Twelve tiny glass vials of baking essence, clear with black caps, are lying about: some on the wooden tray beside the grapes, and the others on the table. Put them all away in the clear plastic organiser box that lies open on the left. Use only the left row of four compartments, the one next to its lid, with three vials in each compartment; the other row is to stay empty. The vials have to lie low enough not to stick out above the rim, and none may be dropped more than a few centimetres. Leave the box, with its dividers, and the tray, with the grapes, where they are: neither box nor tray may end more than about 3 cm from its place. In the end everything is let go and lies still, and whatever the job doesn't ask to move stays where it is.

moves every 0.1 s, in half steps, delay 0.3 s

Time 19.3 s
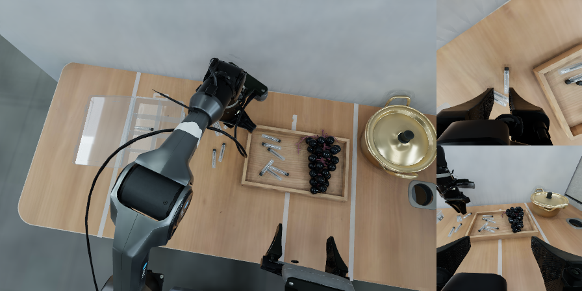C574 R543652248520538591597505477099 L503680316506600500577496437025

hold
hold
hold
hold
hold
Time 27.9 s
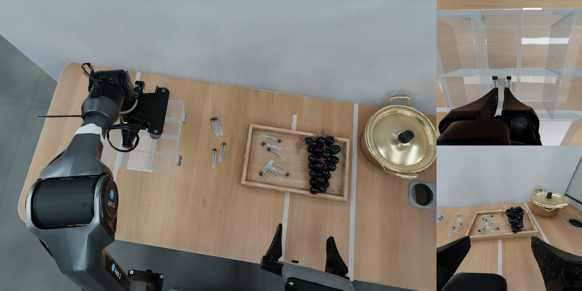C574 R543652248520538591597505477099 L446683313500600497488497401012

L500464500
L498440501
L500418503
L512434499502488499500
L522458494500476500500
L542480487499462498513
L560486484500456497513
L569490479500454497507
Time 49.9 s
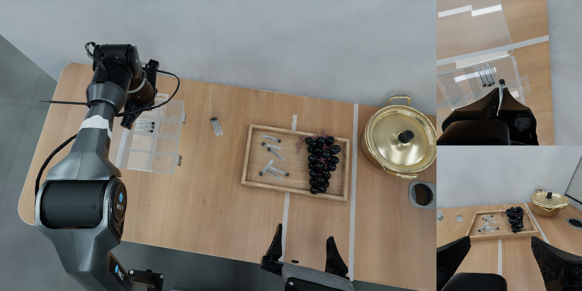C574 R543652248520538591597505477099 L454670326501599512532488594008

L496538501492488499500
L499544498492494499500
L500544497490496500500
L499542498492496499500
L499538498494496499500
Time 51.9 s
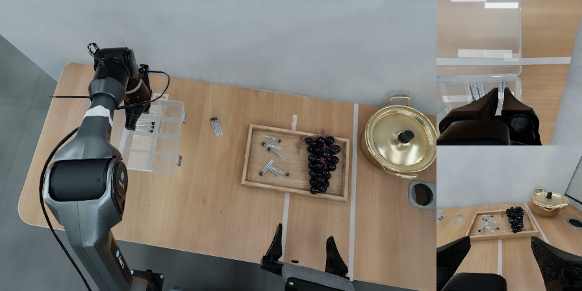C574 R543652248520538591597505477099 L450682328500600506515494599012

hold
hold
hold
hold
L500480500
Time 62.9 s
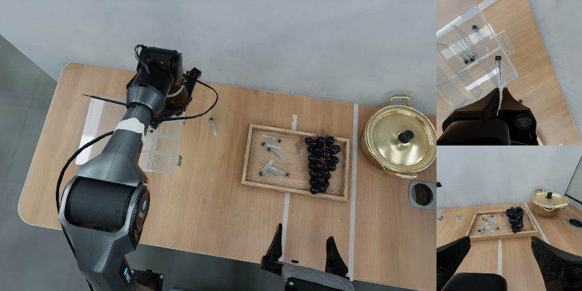C574 R543652248520538591597505477099 L472670323503599510556490583008

L434512518500454497500
L439514515499454496500
L457518512498462497500
L470520510496470498500
L486528505494482499500
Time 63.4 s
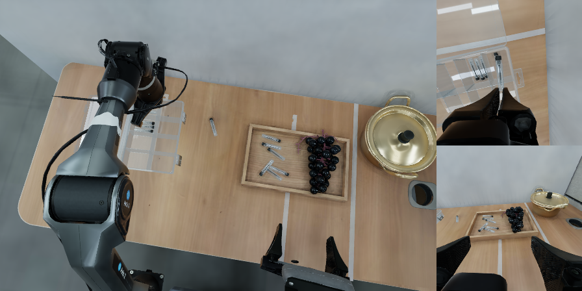C574 R543652248520538591597505477099 L459670327501599512530488595008

L496534501492490499500
L499542498492496499500
L499542498492498499500
L502538499492498499500
L502534499494498499500
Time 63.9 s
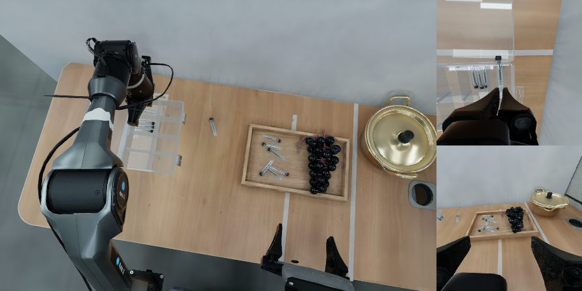C574 R543652248520538591597505477099 L453673329500599510514490598008

L501532502
L500538500
L500542497
L500546497
L502548496
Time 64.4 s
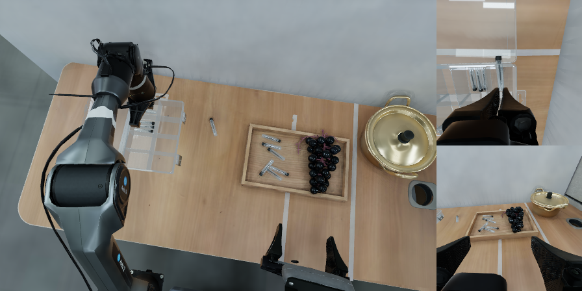C574 R543652248520538591597505477099 L453676329500600508514492599008

L502544496494500499506
L501540494494500499506
L501536494494500499500
L500522497
L502516499
L502514499
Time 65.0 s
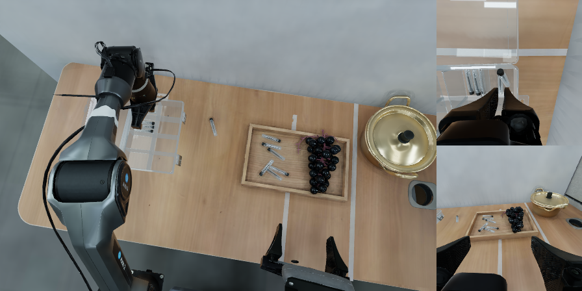C574 R543652248520538591597505477099 L453680328500600507514493599012

L499510498
L500504500
hold
hold
hold
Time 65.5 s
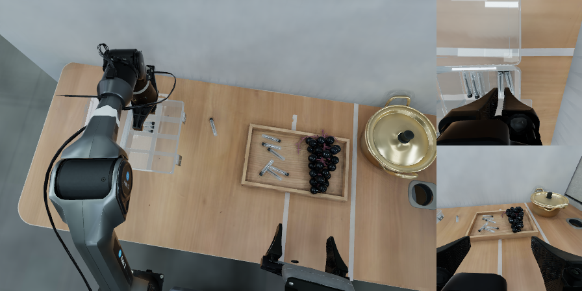C574 R543652248520538591597505477099 L453683328500600506514494599012

L500482500
L500464500
L501440502507500500500
L501420502513500501500
L513434501511512502500
L524460495506524501500
L542482489500536503513
L558492485497544502513
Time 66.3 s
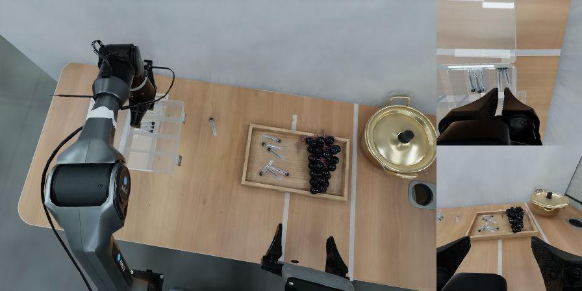C574 R543652248520538591597505477099 L453674329500599511514489598012

L568492485497548502507
L568492485500548503500
L568490485500548503500
L568490485500548503500
L568492488500550503500
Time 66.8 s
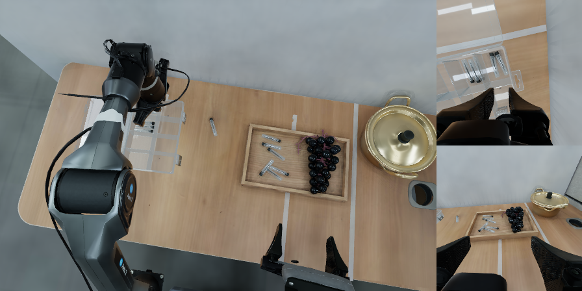C574 R543652248520538591597505477099 L462674328502599511537489592025

L567492486500550503500
L565492487500548503500
L568494488500548503500
L566496489500548503500
L566498489500548503500
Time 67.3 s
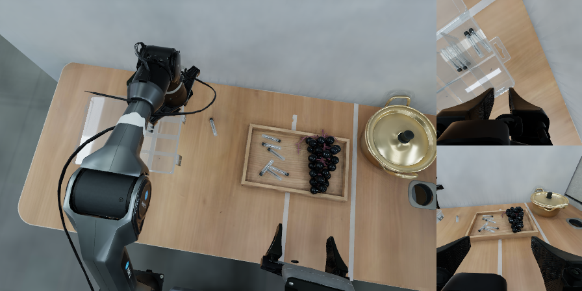C574 R543652248520538591597505477099 L475674325504599510565490575025

L546498491500534503500
L541498492500530503500
L538496495500528503500
L540496493500530503500
L531496495498524501500
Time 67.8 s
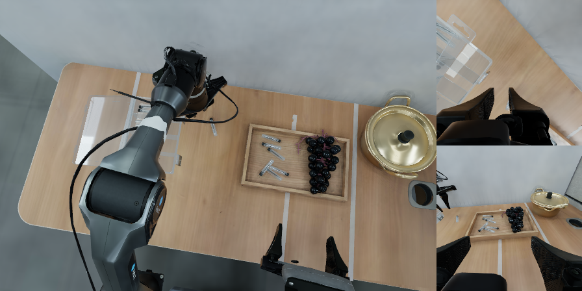C574 R543652248520538591597505477099 L487674322506600508584491554025

L524502495498518501500
L516506495497514502500
L515510494497514502500
L514510495497516502500
L515510497497516502500
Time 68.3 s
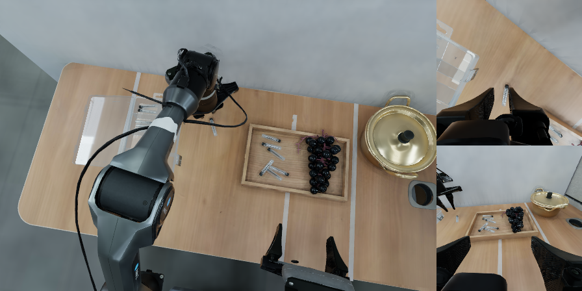C574 R543652248520538591597505477099 L492676321506600507591492540025

L515510497497516502500
L513504498498512501500
L510498497500508500500
L509494499
L507494500
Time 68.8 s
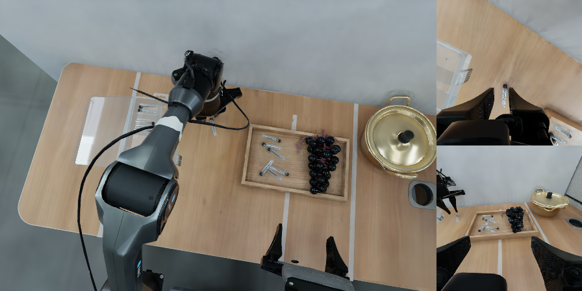C574 R543652248520538591597505477099 L493679320505600504594494533025

L508494497
L508494497
L506494498
L504494499
L503494500
L501494502
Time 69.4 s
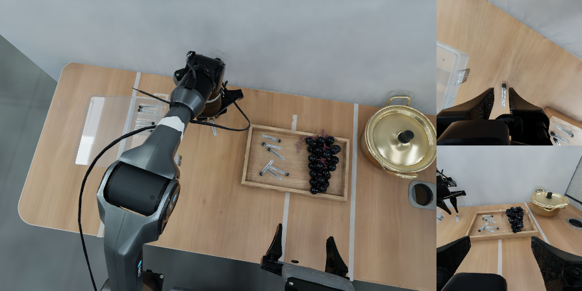C574 R543652248520538591597505477099 L494679320505600504595494531025

L501496502
hold
hold
hold
L503502490498506501500
L506508481498514501500
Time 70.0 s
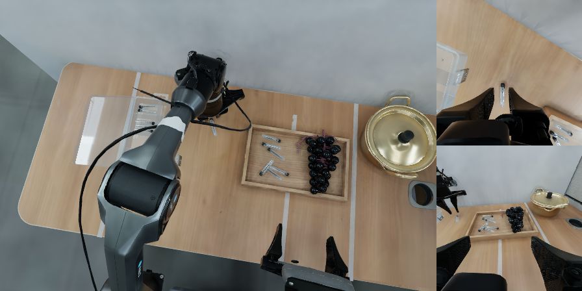C574 R543652248520538591597505477099 L494679320505600504595494531025

L507512472498512501500
L508518467498508501500
L505526479
L502530493
L500532500
L500534503
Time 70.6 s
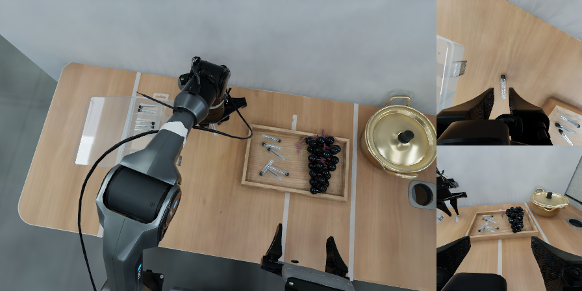C574 R543652248520538591597505477099 L496680315505600501597495525025

L498536501
L499536498
L499530498498498501489
L499524498498498501489
L497520500498498501485
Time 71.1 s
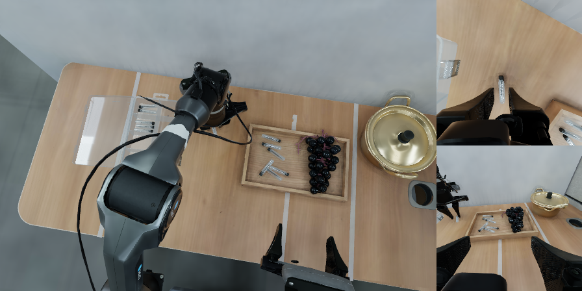C574 R543652248520538591597505477099 L496684315505600503597494524025

L497516500500498500491
L497516500
L497516500
L497514500
L497514500
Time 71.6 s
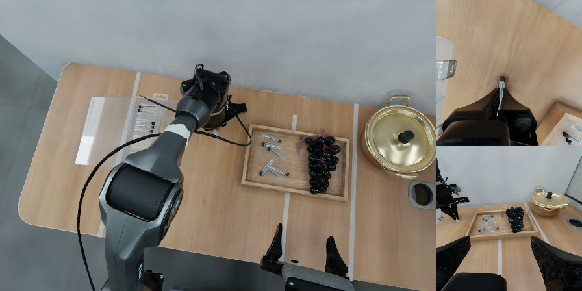C574 R543652248520538591597505477099 L496685315505600502597495524007

L499510498
L499508498
L499486498
L499466498
L499434498501500502500
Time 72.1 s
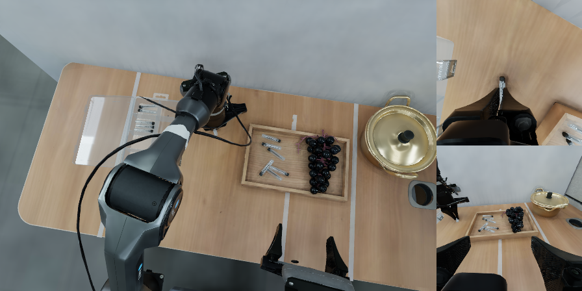C574 R543652248520538591597505477099 L496685315505600503597494525007

L498404501504500499500
L498416501
L500442500
L499470498
L498480497
L499480498
L499480498
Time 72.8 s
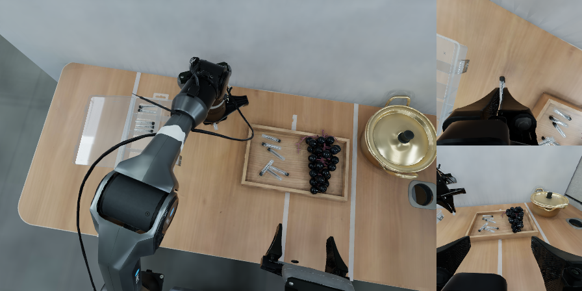C574 R543652248520538591597505477099 L496675316506600505597493525007

L500482500
L500486500
L500494500
hold
hold
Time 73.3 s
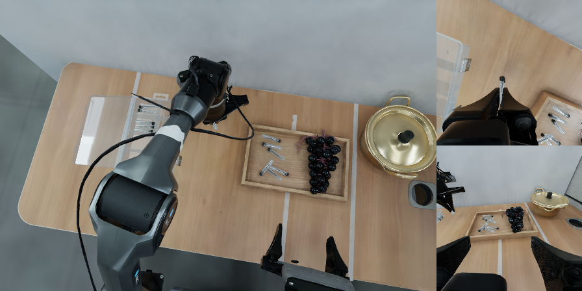C574 R543652248520538591597505477099 L496673315506600505597493525007

hold
L479498505500488500500
L458496511502474499500
L439494515502460499500
L426494517500450497500
L423498514499448498500
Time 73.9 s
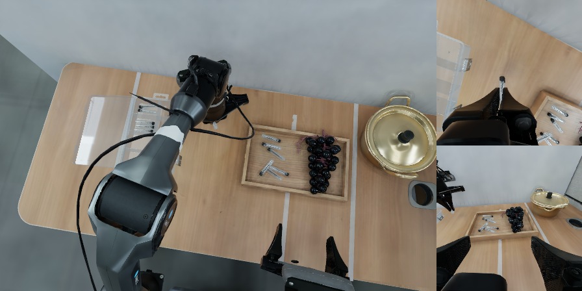C574 R543652248520538591597505477099 L495672316506600505596493528007

L423500514499446498500
L427502511499446498500
L425502513499446498500
L425504513499448498500
L425504513500448497500
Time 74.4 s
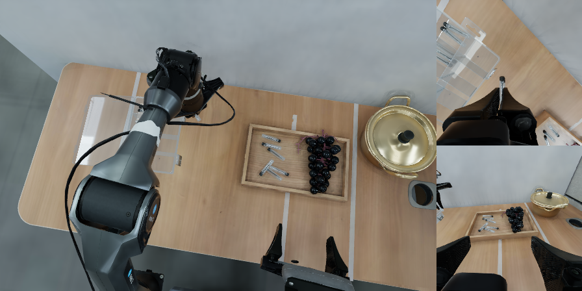C574 R543652248520538591597505477099 L483670320505600508582491556007

L425504513500446497500
L426504514500446497500
L427506516500446497500
L427508519500446497500
L430512516500446497500
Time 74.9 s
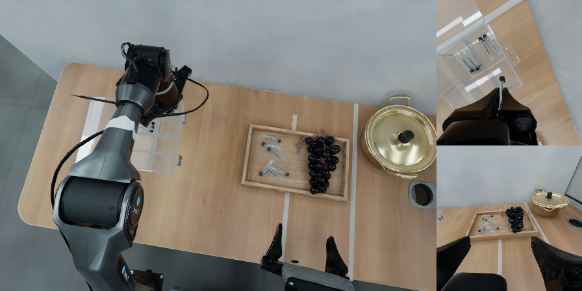C574 R543652248520538591597505477099 L468670323503599510557490581007

L432514515499446496500
L447518509498456497500
L462522505498466497500
L478530501493480498500
L490536500492490499500
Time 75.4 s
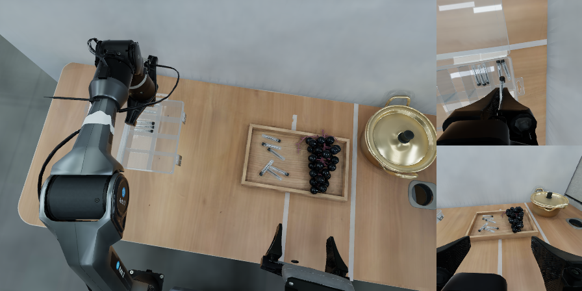C574 R543652248520538591597505477099 L453670328500599513522487597007

L494542499492496499500
L496544498492496499500
L496540498492496499500
L494536499494496499500
L496530501
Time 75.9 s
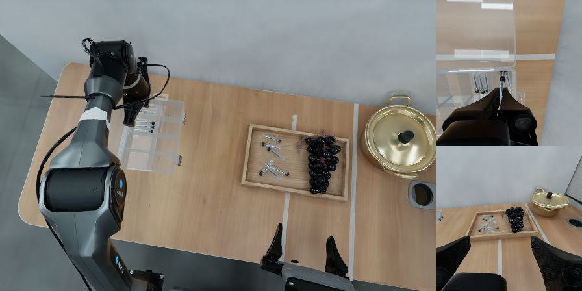C574 R543652248520538591597505477099 L451674328500600509515491598007

L494528502
L496528501
L496530501
L496532498
L496528498497498500506
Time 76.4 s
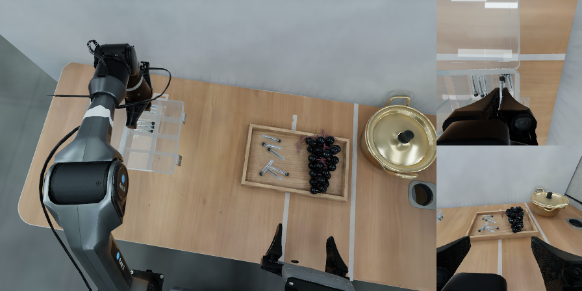C574 R543652248520538591597505477099 L451678328500600506514494599007

L495522496497498500506
L495518496
L494516499
L494516499
L494516499
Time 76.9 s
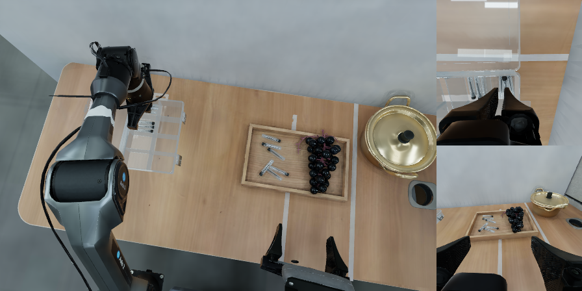C574 R543652248520538591597505477099 L451680328500600506514494599012

L496514498
L499508498
L497504500
hold
hold
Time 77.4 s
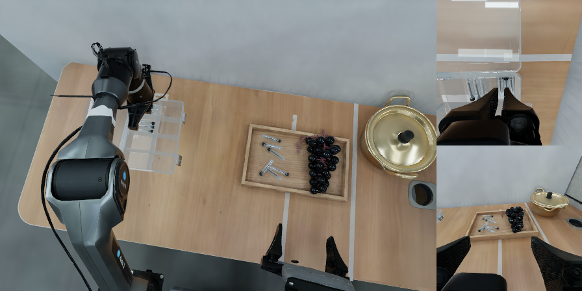C574 R543652248520538591597505477099 L451682328500600506514494599012

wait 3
L500482500
L500466500
R498490507486496498487 L500442500507500500500
R495478514469492495487 L500424500513500501500
R492472523460488492481 L491436494513500501500
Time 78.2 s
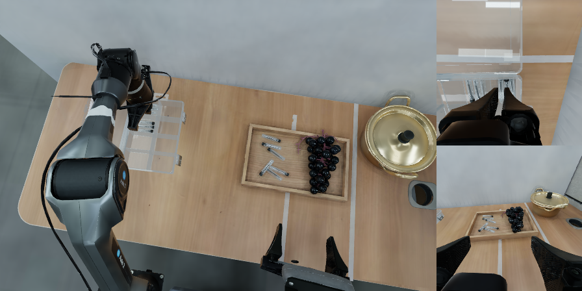C574 R543652248520538591597505477099 L451682328500600506514494599012

R490472527456486490487 L481462481
R491482531456484490481 L460486462498500501537
R492488533459486491487 L445492451498502501537
R493494525468488494494 L450490462501502502523
R490498524472488496487 L446486463501504502505
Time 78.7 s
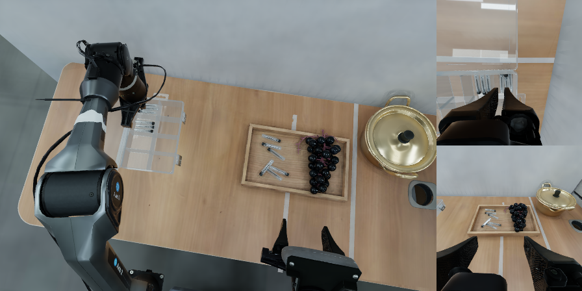C574 R541648253515556582599498484072 L449673327500599511512489599019

R490500527469488495487 L441486459
R490500530470488497493 L444486457
R486504532470486497487 L439486453
R486508535469484498487 L436484453502504503500
R485510533470486497493 L440484455
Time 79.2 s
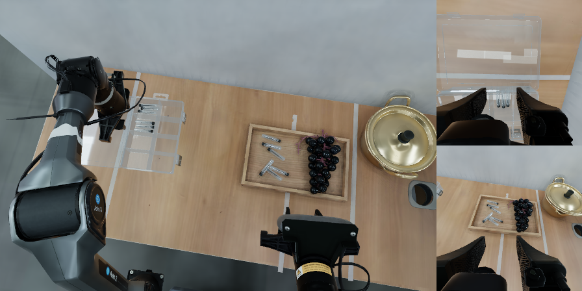C574 R540646260512572568599491493051 L437672318500600509512492599049

R483512535470484497487 L440482455
R482516536469484498488 L436482453
R483518535469484498494 L440482455501504502500
R482522536470484500500 L437482454
R479526535469484498500 L437480452500504503500
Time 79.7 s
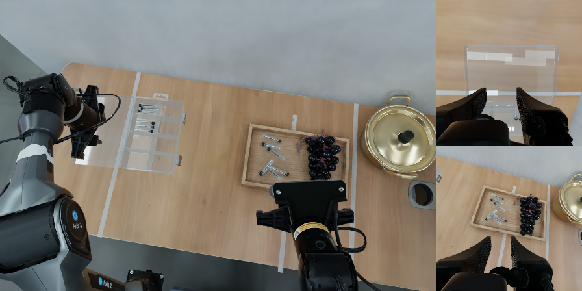C574 R537648270508586551599488506027 L423670307499600509512492599049

R478526534472484498500 L442480451
R478532534470482500500 L441480449
R478534534470482500500 L442480448
R478534531471484501500 L446480450
R483524517478488501500 L466482463
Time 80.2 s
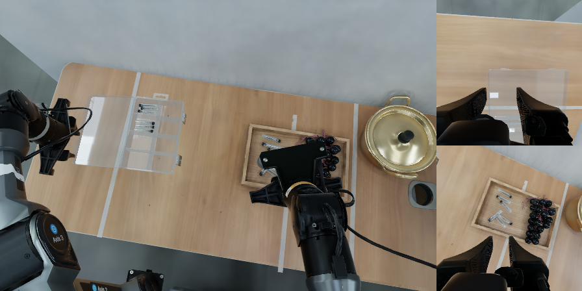C574 R533654279504594534598489518027 L409668298498599510511491599049

R485522511482490503500 L475484469497504500500
R486520508484490502500 L476482473
R486520508486492501500 L476480478
R488518507486492501500 L476480480
R489514505488494501500 L481480484
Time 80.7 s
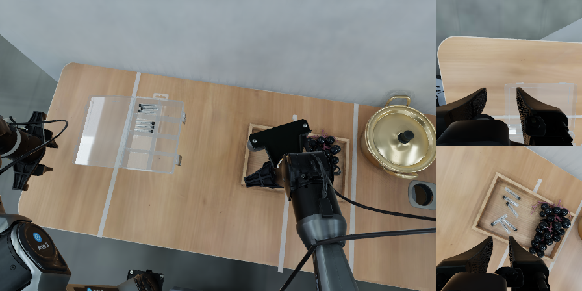C574 R530660285502598521596492527027 L400666291498600509511492599049

R491512504490494503500 L485482486
R490510503491494501500 L487482489
R490510503491494501500 L487480492500504503500
R491510501491494501500 L487480492
R492508499491496501500 L489482491
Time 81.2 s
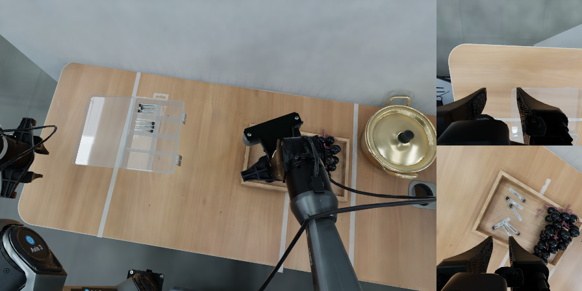C574 R528663287501599515595494531027 L396666287498600508512492599049

R493504498494498502500 L492486493
R494502495 L496488495
R494500495 L499488498
R495500494 L499486498
R495500494 L499486498
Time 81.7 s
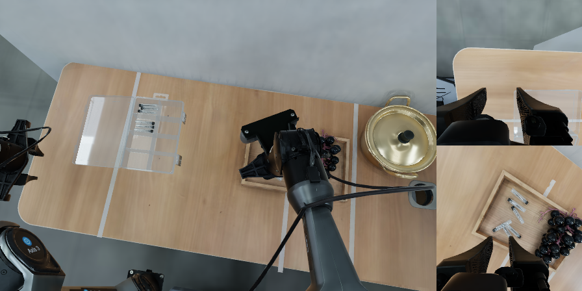C574 R528665289501599512594495533027 L394665286498600508512492599049

R496500495 L499486498
L499488498
L499492498
hold
hold
hold
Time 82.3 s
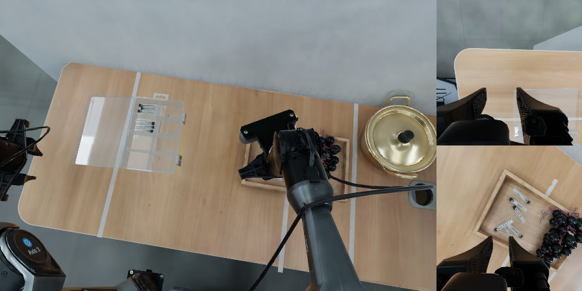C574 R527665288500599511594496533027 L394663286497600508513492599049

hold
R500500503498512501500
R501500504497522502500
R501502504495538504500
R501502504495548504500
R502504503495552504500
R502504503498554504500
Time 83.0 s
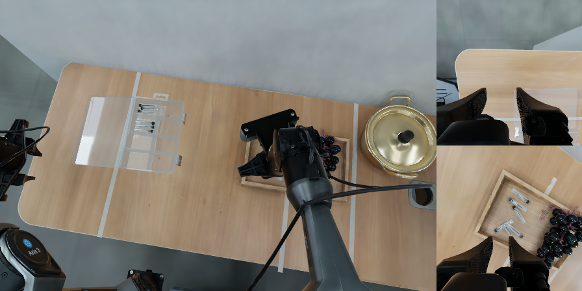C574 R527665289500600510596497528027 L394663285497600508513492599049

R502506503498554504500
R502506506498554504500
R502508506495556504500
R504508505495556504500
R502510503497556502500
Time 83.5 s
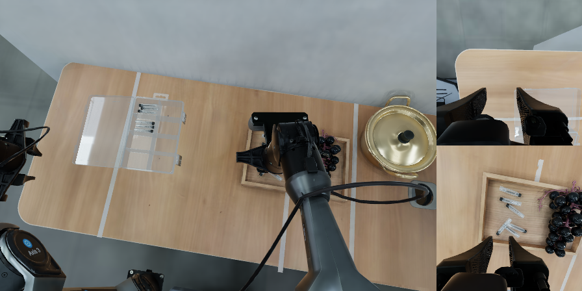C574 R528666290501600507600500491027 L394663285497600508513492599049

R502510503497554502500
R504510505497554502500
R504512505497554502500
R504516502497544502500
R506518501498532501500
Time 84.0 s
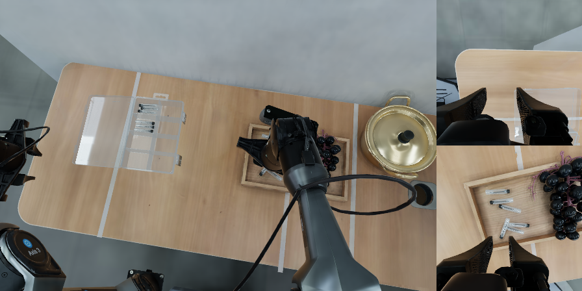C574 R529668290502600504592500460027 L394663285497600508513492599049

R506518501500522500500
R507520500500518500500
R507522500500518500500
R506520498500516500500
R506516498500512500500
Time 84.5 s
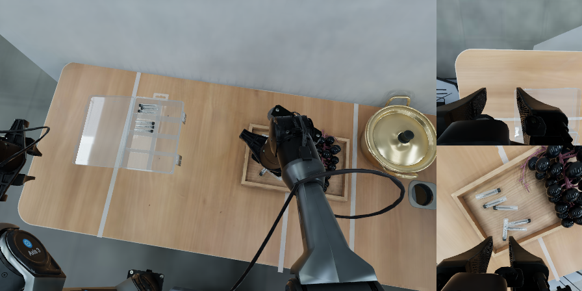C574 R529671290502600502580500440027 L394663285497600508513492599049

R506510498500508500500
R506508498
R506506498
R506506498
R506506498
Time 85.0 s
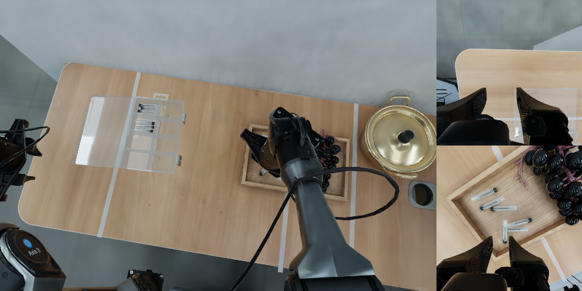C574 R530673289502600502576500435027 L394663285497600508513492599049

R506504498
R504502499
hold
hold
hold
R506516501502498499495
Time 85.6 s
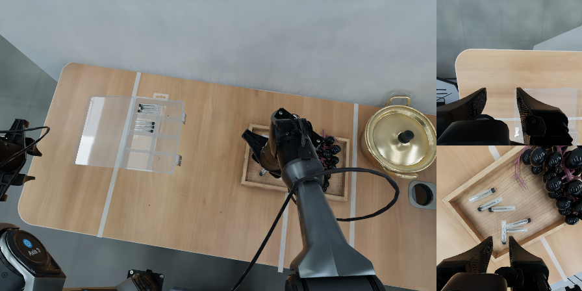C574 R530673289502600502575500434027 L394663285497600508513492599049

R510532500502498499495
R510540500
R506538501
R502526503
R501518502
R501510502500496500492
